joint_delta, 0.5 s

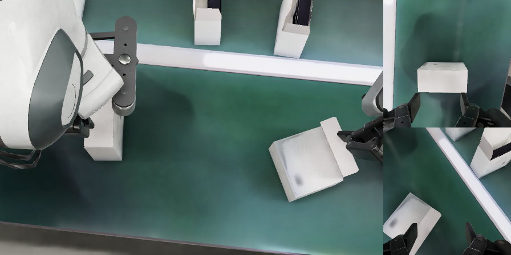R joints -24 -16 28 -165 67 149 -115, 374 -257 137, 23 38 -90, 86 -52 0, 73. L joints 30 -27 -59 -158 -34 137 84, 345 161 157, 0 0 -100, -99 -11 0, 62. Camera 122 -24 852, 28 3 -96, 11 -99 0

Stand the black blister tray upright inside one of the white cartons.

R442656429611377383255499 L500500500500500501500499
